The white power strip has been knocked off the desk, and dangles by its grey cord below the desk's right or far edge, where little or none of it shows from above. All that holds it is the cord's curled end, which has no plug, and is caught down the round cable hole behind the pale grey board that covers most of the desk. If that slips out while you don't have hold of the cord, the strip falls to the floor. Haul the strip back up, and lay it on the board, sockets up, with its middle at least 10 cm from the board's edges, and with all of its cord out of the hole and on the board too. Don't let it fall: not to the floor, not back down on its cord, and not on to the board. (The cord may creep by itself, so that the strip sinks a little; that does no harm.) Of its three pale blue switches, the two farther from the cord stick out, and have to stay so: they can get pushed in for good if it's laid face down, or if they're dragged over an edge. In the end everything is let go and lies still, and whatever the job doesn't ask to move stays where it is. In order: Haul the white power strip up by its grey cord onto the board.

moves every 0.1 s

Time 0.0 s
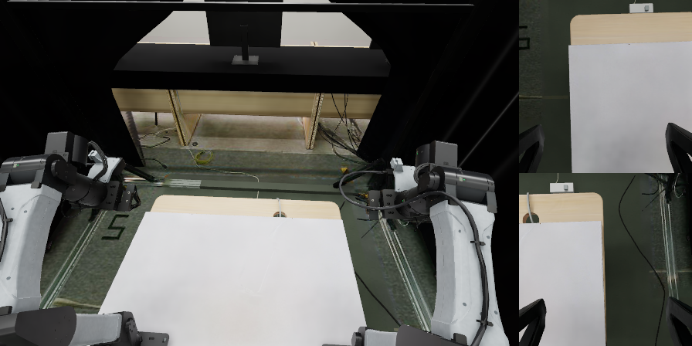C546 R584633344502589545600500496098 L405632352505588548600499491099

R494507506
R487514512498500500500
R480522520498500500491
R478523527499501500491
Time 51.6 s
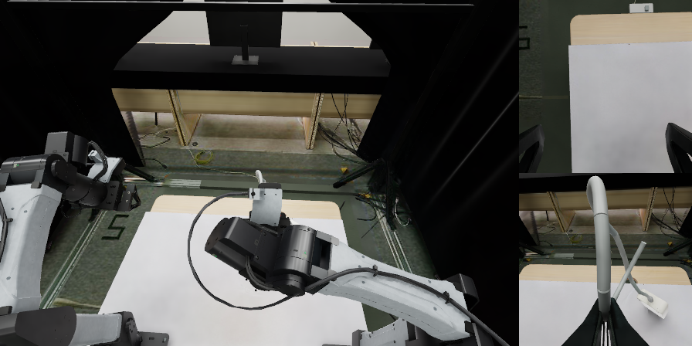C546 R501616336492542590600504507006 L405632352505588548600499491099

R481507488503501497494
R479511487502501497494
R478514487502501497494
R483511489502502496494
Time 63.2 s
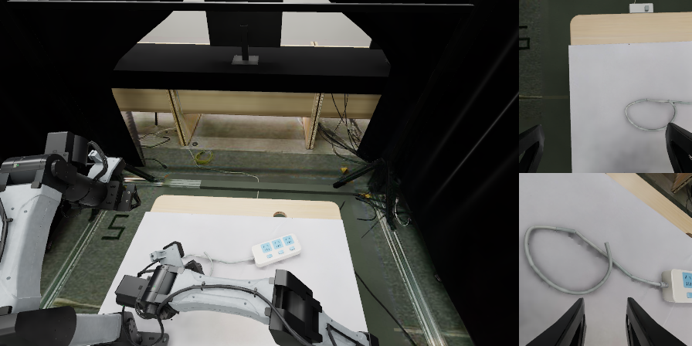C546 R455673327502575566585464539035 L405632352505588548600499491099

R519451491
R516462493
R511477495
R506486496
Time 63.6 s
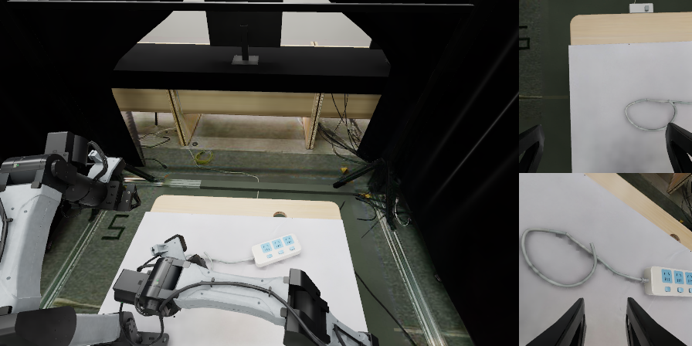C546 R459664326502575566584463539035 L405632352505588548600499491099

R503488497
R501488497
R500488497502500503500
R499488497502500503500
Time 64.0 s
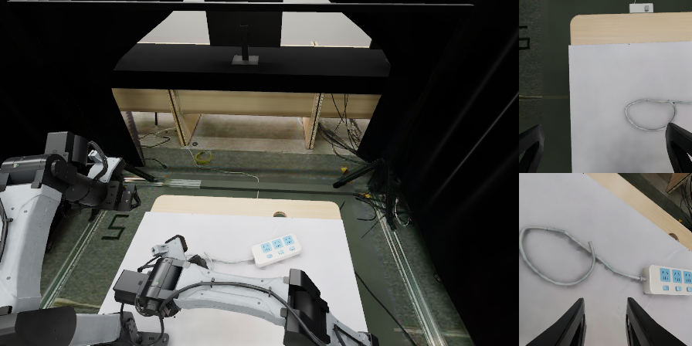C546 R460664325503575566584463539035 L405632352505588548600499491099

R499488498502500503500
R500489499502500503500
R501492501
R501497502
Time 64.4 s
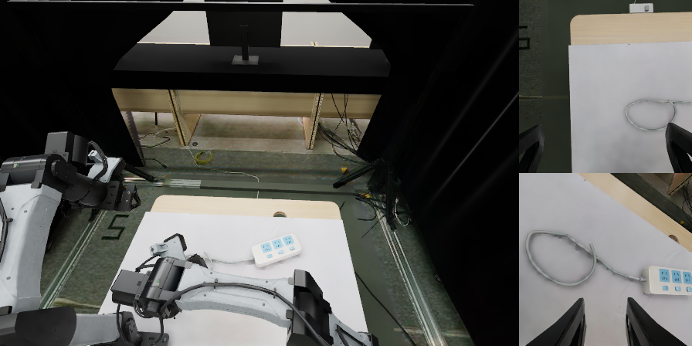C546 R460660324500575566585465539035 L405632352505588548600499491099

R501502502
R500505501
R500505501
R500505501
R500505500
R500505500
R500505500
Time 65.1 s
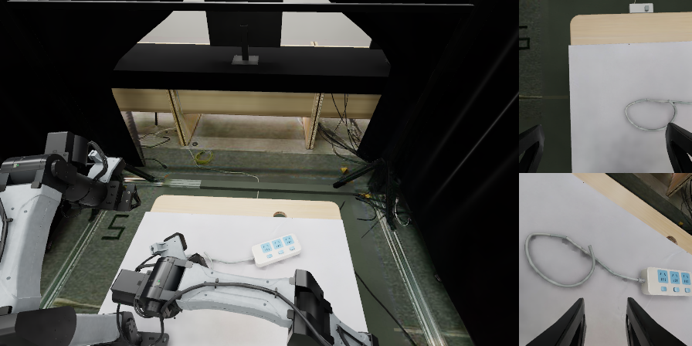C546 R460660325500574567585465539035 L405632352505588548600499491099

R500505500
R499504500
R499503500
R499502501
R499503500
R499502501
R499502501
R499502500
R499502500
R499502500
R499502500
R499502500
R499502500
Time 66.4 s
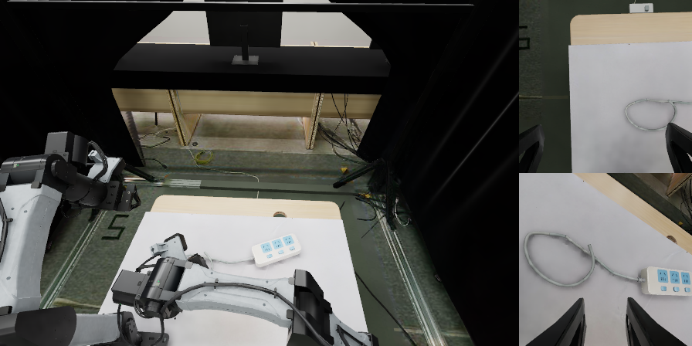C546 R460661325501574567585464539035 L405632352505588548600499491099

hold
hold
hold
hold
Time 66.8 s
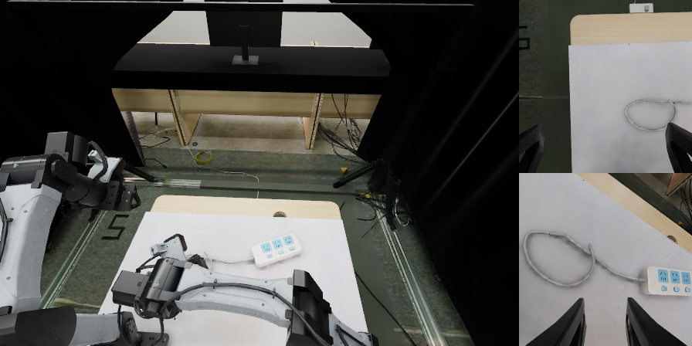C546 R460661325501574567585464539035 L405632352505588548600499491099

hold
hold
hold
hold
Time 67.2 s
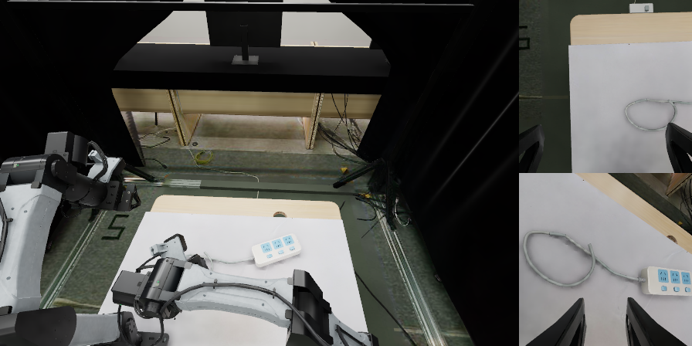C546 R460661325501574567585464539035 L405632352505588548600499491099

hold
hold
hold
hold
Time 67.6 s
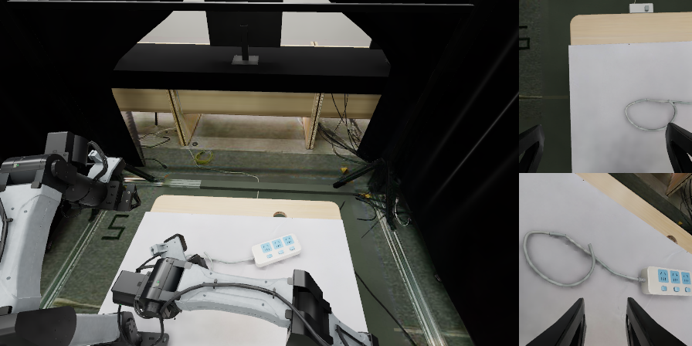C546 R460661325501574567585464539035 L405632352505588548600499491099

hold
hold
hold
hold
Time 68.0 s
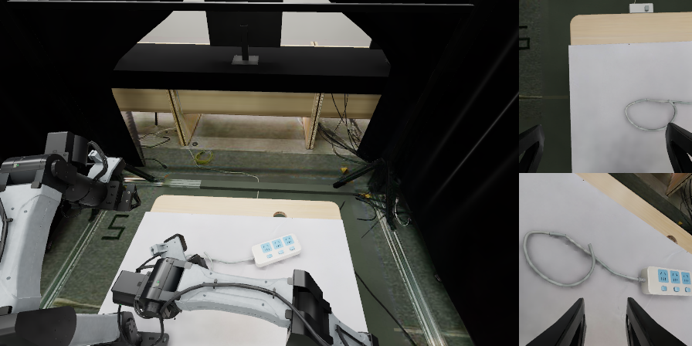C546 R460661325501574567585464539035 L405632352505588548600499491099

done
